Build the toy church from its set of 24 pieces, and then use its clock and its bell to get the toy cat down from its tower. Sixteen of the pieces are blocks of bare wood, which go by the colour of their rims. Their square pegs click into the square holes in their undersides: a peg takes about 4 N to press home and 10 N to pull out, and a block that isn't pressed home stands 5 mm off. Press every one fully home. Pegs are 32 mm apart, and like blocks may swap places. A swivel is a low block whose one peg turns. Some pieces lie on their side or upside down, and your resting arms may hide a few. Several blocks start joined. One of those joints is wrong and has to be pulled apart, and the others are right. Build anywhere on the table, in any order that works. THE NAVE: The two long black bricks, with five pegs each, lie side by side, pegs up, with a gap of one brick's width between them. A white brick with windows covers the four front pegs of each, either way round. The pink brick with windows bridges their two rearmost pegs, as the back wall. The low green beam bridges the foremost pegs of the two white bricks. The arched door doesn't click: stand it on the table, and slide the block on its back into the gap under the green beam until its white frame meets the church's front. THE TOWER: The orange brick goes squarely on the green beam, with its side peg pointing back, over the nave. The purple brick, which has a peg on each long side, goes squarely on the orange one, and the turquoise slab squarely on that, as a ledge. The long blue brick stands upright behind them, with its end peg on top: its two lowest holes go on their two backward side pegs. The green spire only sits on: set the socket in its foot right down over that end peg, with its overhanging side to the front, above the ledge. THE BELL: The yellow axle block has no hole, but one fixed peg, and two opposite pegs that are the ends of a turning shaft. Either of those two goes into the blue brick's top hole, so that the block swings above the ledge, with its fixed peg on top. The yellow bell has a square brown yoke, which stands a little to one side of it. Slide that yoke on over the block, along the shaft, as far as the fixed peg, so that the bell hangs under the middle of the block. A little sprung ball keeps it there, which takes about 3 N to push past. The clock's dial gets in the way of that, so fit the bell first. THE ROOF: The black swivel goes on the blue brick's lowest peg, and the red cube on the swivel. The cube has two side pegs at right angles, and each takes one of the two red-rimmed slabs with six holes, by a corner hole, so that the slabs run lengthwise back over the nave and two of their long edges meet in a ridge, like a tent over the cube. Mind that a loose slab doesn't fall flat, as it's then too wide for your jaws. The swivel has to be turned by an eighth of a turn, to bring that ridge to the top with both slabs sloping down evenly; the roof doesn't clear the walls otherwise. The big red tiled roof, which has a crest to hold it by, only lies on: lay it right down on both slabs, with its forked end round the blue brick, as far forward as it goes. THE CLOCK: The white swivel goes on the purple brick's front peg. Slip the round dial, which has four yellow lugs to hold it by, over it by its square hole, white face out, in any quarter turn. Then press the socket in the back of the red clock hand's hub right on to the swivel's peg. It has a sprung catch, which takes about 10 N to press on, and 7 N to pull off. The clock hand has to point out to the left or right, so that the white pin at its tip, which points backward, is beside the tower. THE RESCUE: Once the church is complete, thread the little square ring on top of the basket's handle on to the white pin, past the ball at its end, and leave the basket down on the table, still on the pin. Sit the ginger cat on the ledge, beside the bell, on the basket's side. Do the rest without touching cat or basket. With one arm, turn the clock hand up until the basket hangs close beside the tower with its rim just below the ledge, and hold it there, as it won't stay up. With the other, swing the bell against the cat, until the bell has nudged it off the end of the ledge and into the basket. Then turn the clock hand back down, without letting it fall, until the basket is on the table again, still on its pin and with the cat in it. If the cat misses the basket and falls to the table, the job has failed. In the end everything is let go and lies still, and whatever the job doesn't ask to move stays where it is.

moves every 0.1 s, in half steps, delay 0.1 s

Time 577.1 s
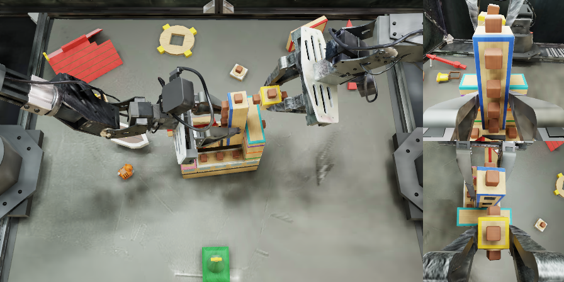C567 R522655337449586507487484598031 L511670335596525514486500599031

R497506491
R497504494
R497504494
R497504494
R497504494
R500504494
R500502497
hold
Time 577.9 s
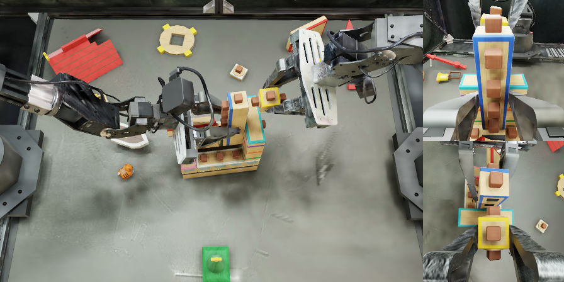C567 R522656336449586507486484598031 L511670335596525514486500599031

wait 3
R499502499503500500490
hold
R496500499
R497502500503500500490
R496500501
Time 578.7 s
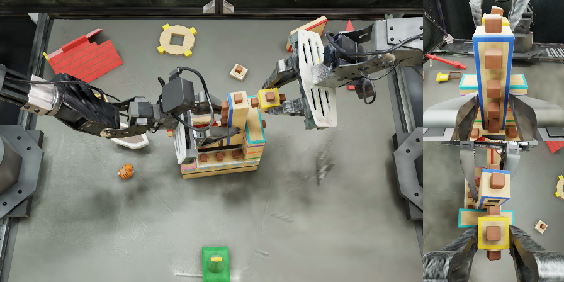C567 R521656336449586508486482597031 L511670335596525514486500599031

R496500501504500501490
R494498500
R494498500504500501490
R496500499
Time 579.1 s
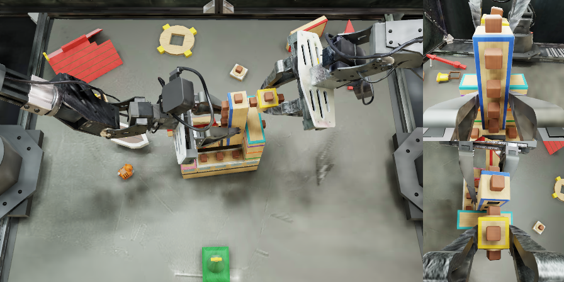C567 R521656336449585510486481597031 L511670335596525514486500599031

R496500499
hold
R497498503
R496498501
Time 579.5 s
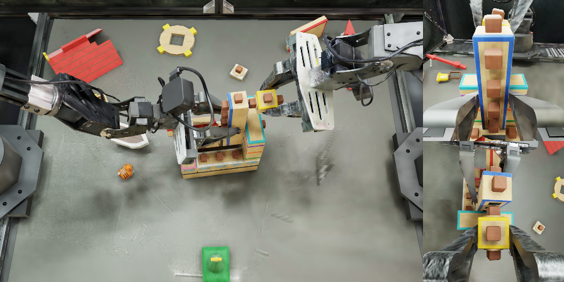C567 R520656336449585510485480597031 L511670335596525514486500599031

R497494500
R499496501
R499496501
R499494501
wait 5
R499498499
hold
R499500499
R496500499
hold
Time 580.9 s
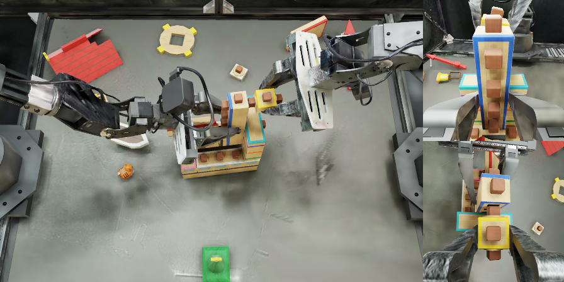C567 R520656336448585511486479597031 L511670335596525514486500599031

hold
hold
R499504499
hold
hold
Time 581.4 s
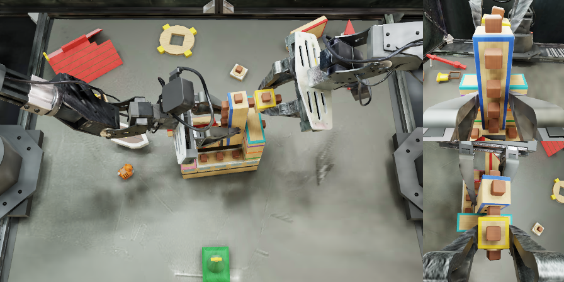C567 R519656336449585511486479597031 L511670335596525514486500599031

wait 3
R500500500
R497500500
R496502499
R496500499
R496500499
hold
hold
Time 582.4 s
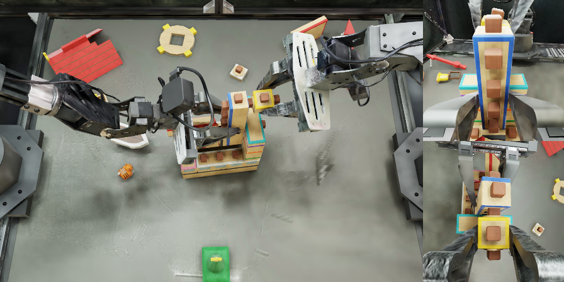C567 R519656336449585511486479597031 L511670335596525514486500599031

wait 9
R496498499 L501498501
R494496497501498501490 L503496503501500499490
R492496497 L504490501
R490494496 L503494503
R487494493 L503492503
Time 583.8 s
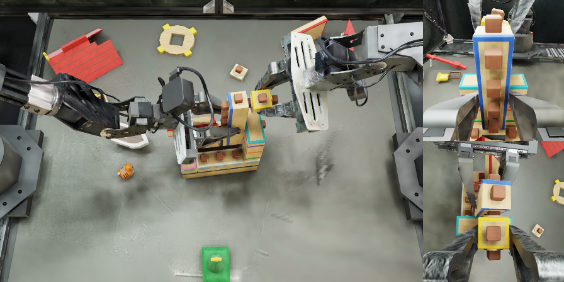C567 R518656336449585511485479597031 L511670335596525514486500599031

R487492493501498504490 L503492503
R487492490 L504492504
R486490491500498506490 L504492501
R483490488499496507490 L504490504
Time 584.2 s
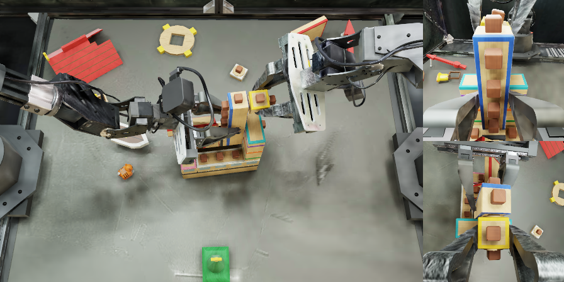C567 R517656336449585511486478597031 L511670335596525514486499599031

R487492490499496504490 L504492501
R487490490500496506490 L503494503
R487492490 L503492503
R487492490 L503494503
R487492490 L503492503
R487492490 L503494503
R489490491 L503492503
R487490490 L503492503
R487492490 L503492500
R489490491 L504492504
R489490491 L504492501
R487490490 L503492503
R487492490 L504492501
R487492490 L503494503
R490492493499498504490 L501494501
R493494496 L501496501
R494496497499498501490 L501498501
R497500497 L500500503
R497498497494500500490
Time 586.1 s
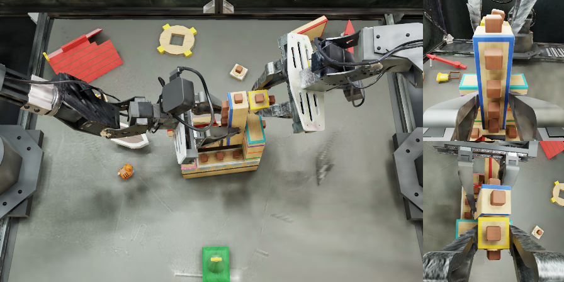C567 R517656336449585511486479597031 L511670335596526514486499599031

R497498497489500500490
R496498496486498500490
R496498496486500500490
R497500497484500498490
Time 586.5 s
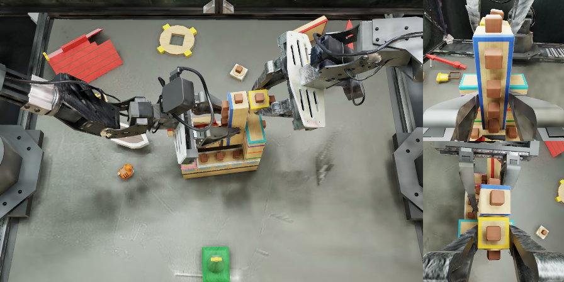C567 R517656335449586506486484598031 L511670335596525514486499599031

R496496496484500498490
R496496496484500498490
R496498499484500501490
R496498496484500501490
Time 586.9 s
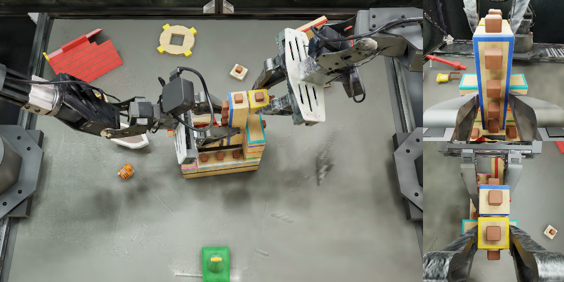C567 R517656335451587499486493599031 L511670335596525514486499599031

R496498496483500500490
R496496496489500500490
R496498496494500500490
R497498497
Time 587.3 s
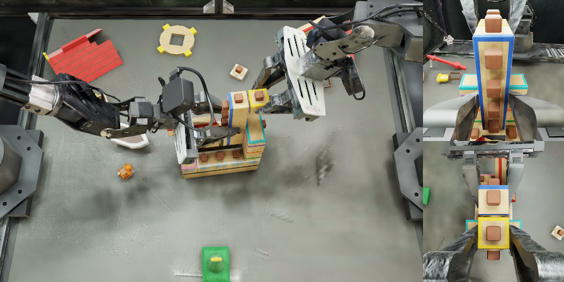C567 R517656335451587493485500599031 L511670335596525514486499599031

R496496496
R496496496
R497498497
R497498497
R496498499
R497498497
R497498497
R497498497
R497498497
R496498499
R496498499
R497498497
hold
R497498497
R497498497
R497498497
R497498497499500501517
R497498497499500501517
R499498499499500501514
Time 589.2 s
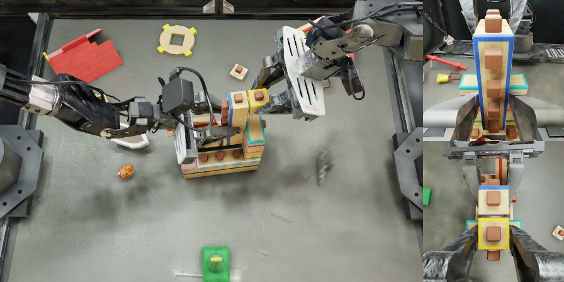C567 R516656335451587492486501599039 L511670335596525514486499599031

R504502501
R504502504 L500500494
R504504504 L501500493
R504504504 L500502494
R506490506 L501500496
R507478507501500501500 L500500494
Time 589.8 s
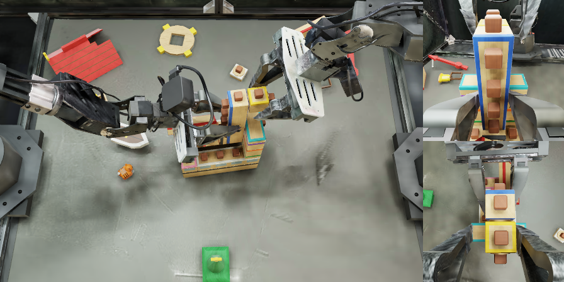C567 R516655334450586491485501599047 L511670336596525515485499599031

R504476507 L500500494
R504468510501502507500 L500500497
R506464511501502507500
R507468510501504504500
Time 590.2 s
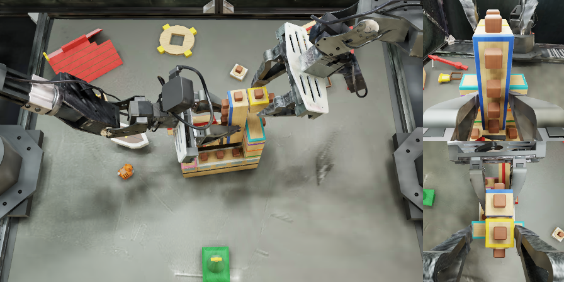C567 R517652335450586492485500599047 L511670336596525515485499599031

R508468509
R513468507
R517466506
R518462507 L501498496
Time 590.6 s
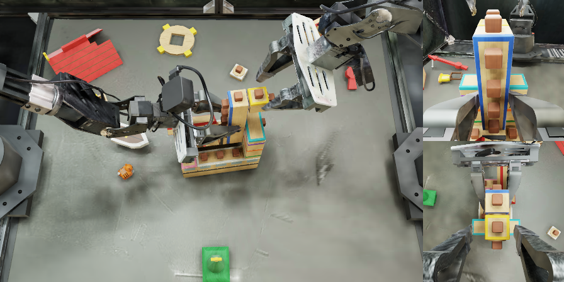C567 R519648335449586492485500599047 L511670336596525514485499599031

R517464509500502503508
R517464509500502503507
R517464509
R518464507501500501500
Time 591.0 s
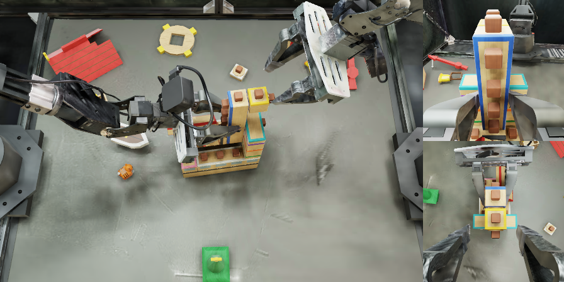C567 R522642336449586493485500599053 L511670336596525514485499599031

R515470507
R515478516511496503500
R520488523518492502500
R522490529523490500500
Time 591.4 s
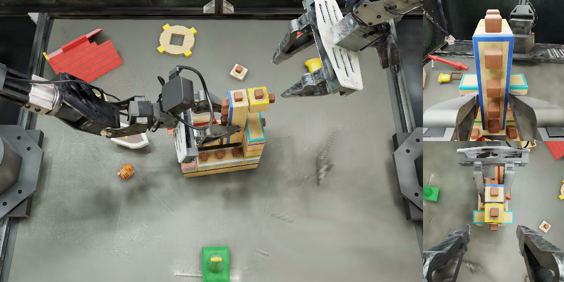C567 R525638337448585495483496598053 L511670336596525515485499599031

R522498531525490497500
R524510533526490495500
R524514533526488495500
R518512524517492495500
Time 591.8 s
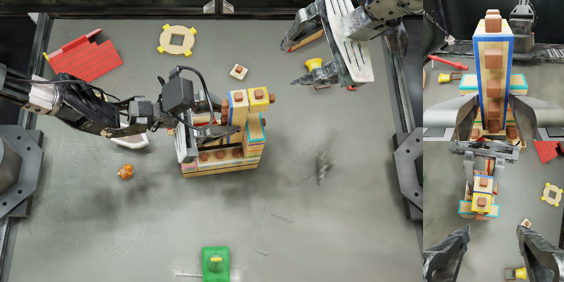C567 R528637342449586504475481595053 L511670336596525515485499599031

R515518521516494493500
R515526521517492492500
R518530524519490490500
R517530523519490490500
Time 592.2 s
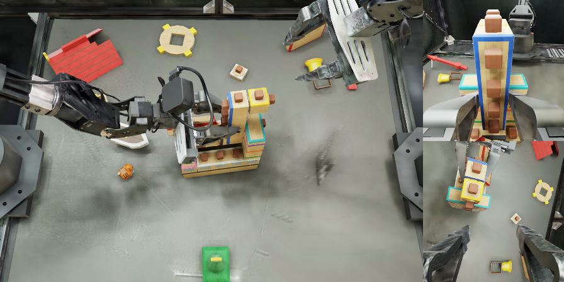C567 R530639346451587510469472591053 L511670335596525514486499599031

R515530524517492492500 L499500504
R517534523516492490500 L499500504
R517534523516492490500 L499502504
R517534523516492490500 L499502504
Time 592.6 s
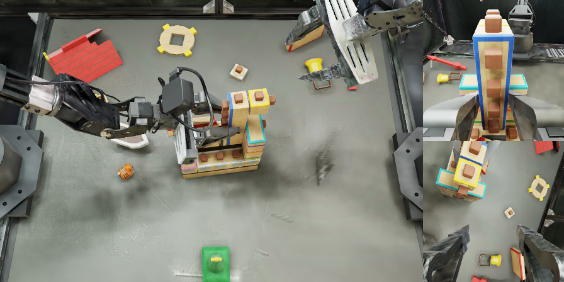C567 R532644349455588516462465586053 L511670335596525514486499599031

R515532521516492490500
R515530521514492489500 L499500504
R515532521514492489500
R517538520513492487500
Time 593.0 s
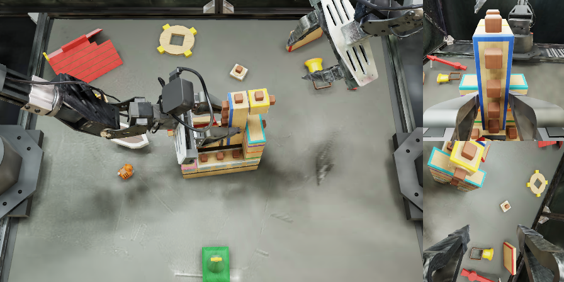C567 R534648352458588521456460580053 L511670335596525514486499599031

R517540520514490486500
R515536519513492487500
R515536519513492487500
R518536519513490487500
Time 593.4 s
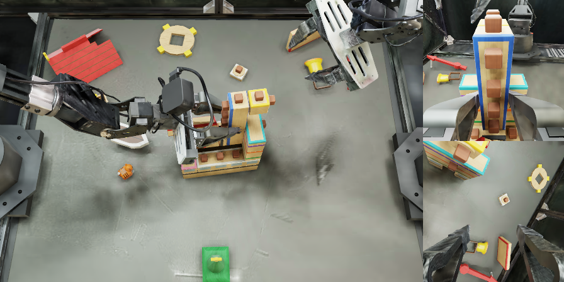C567 R536652354462589526449456574053 L511670335596525514486499599031

R518538519514488486500
R520538520514488486500
R515530516511490489500
R518532516510490487500
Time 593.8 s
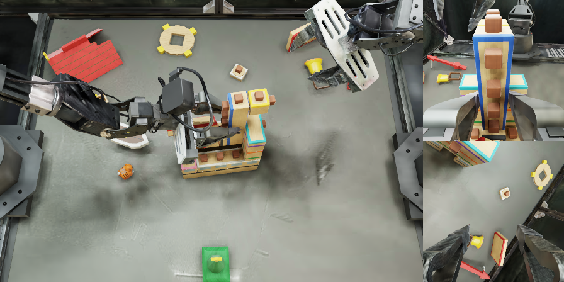C567 R538657357465589530441454567053 L511670335596525514486499599031

R520536517511488486500
R521536519513488485500
R521538519514488483500
R517530514510492487500
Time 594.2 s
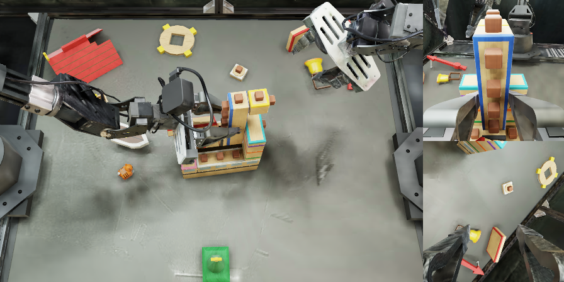C567 R541661359469589534434454559053 L511670335596525514486499599031

R517528512510490487500
R518530513511486486500
R522536514514484483500
R522536514513486485500
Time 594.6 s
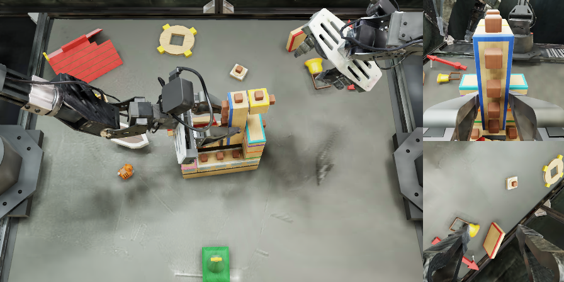C567 R543665361472588538427455552053 L511670335596525514486499599031

R522536514512484483500
R524536513513482482500
R525536514513484482500
R522532514512486483500
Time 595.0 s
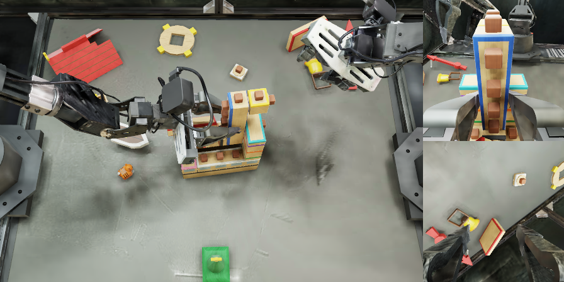C567 R546669363475587542419458541053 L511670335596525514486499599031

R522532512512484483500
R525534512512482483500
R527534513513480482500
R522528512510486485500
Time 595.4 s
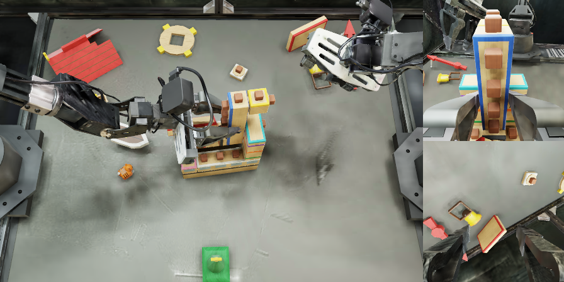C567 R549674364478586545412463529053 L511670335596525514486499599031

R524530510510486485500
R527532510510482482500
R528534509512480480500
R524528510509486486500
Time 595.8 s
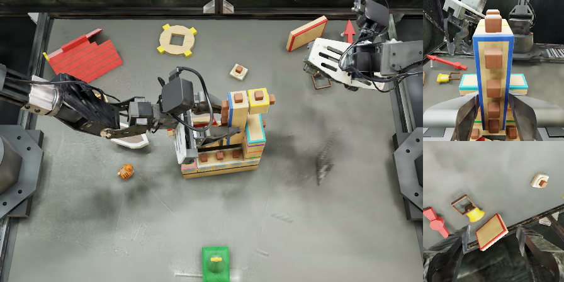C567 R552678365481585548407469518053 L511670335596525514486499599031

R524528507507484485500
R525530506509482483500
R530534507510480479500
R523528506507484485500
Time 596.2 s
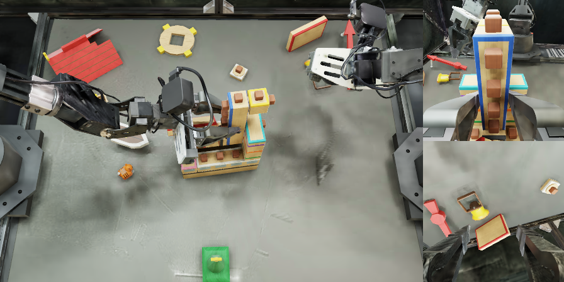C567 R555681366482584551403476506053 L511670335596525514486499599031

R521526504507484485500
R527530505507480482500
R530532505509478480500
R524526505507486485500
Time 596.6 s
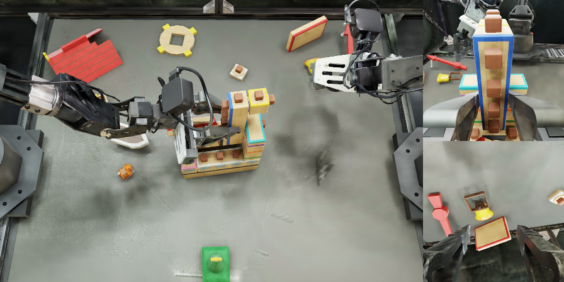C567 R557685367483583553401484494053 L511670335596525514486499599031

R523524503506488486500
R525526503504486484500
R527528502506484483500
R523524503506486486500
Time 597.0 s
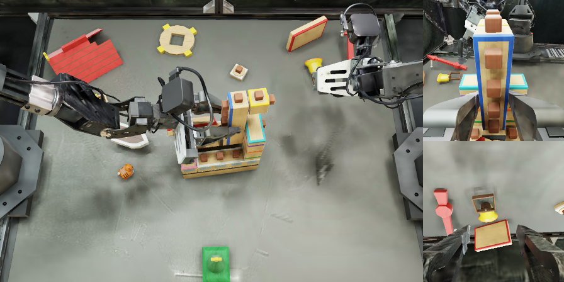C567 R560688367485582555402492485053 L511670335596525514486499599031

R518524504503490489500
R514524506500494492500
R511522509501496493500
R511522509501496493500
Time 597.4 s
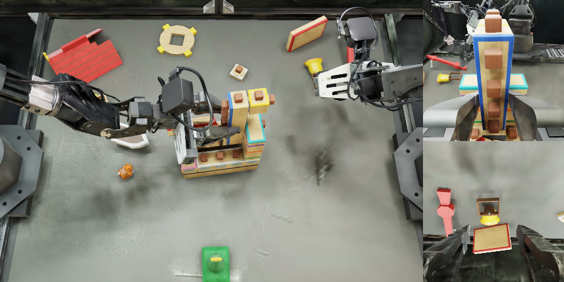C567 R561690368485582555402496479053 L511670335596525514486499599031

R511522506500498494500
R513520504500498494500
R513518504
R511518506
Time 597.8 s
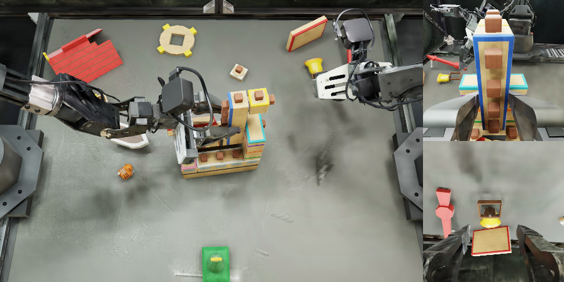C567 R561693369485582556403498477053 L511670335596525514486499599031

R510516504
R511516506
R511518506
R511518506
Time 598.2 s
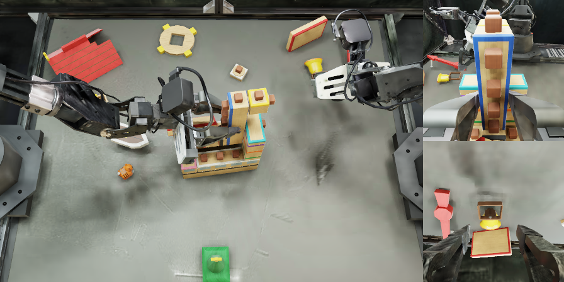C567 R561694370485582556403499476053 L511670335596525514486499599031

R511518506
R511518506
R511518506
R510516504
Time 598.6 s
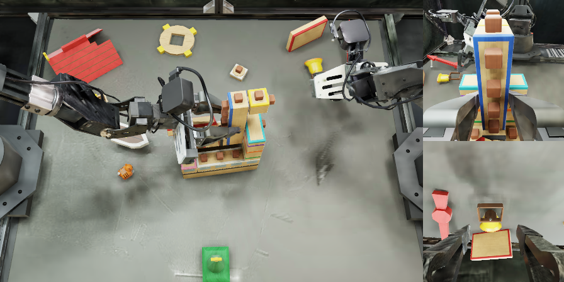C567 R561696371485582556403499476053 L511670335596525514486499599031

R511514503
R511510500
R511508500
R511510500
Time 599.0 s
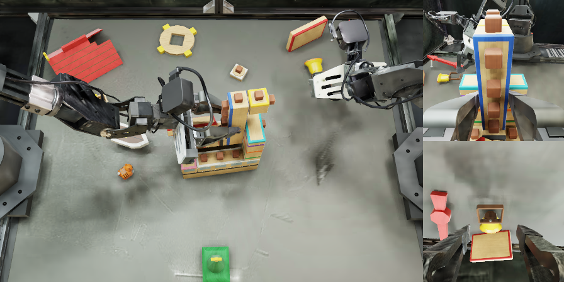C567 R561696372485582556403499476053 L511670335596525514486499599031

R511508500
R510506499
R506504500
hold
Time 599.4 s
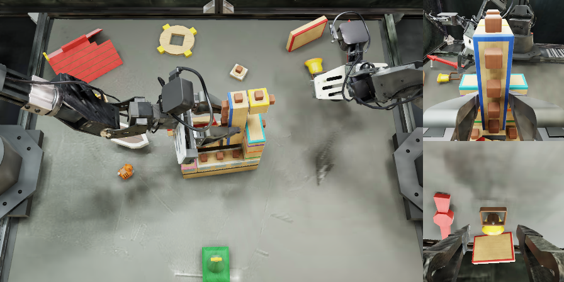C567 R562697372486582556403500477053 L511670335596525514486499599031

hold
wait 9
R499506504
R497512508
R497514511500498500500
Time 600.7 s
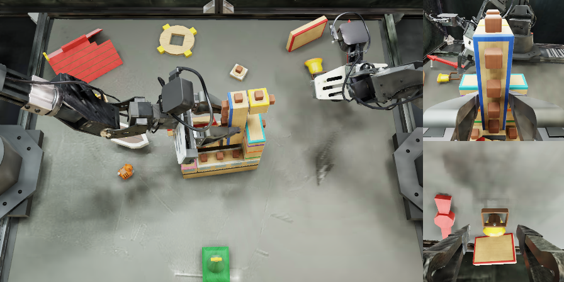C567 R562698372487582556403500477053 L511670335596525514486499599031

R496514513
R496512510
R496510510
R494508508
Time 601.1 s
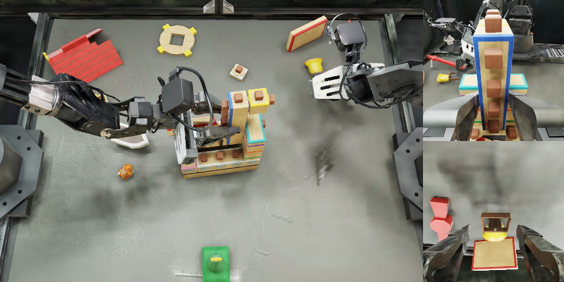C567 R562701374487582555403500476053 L511670335596525514486499599031

R494508508
R494506508
R494506508
R494506508
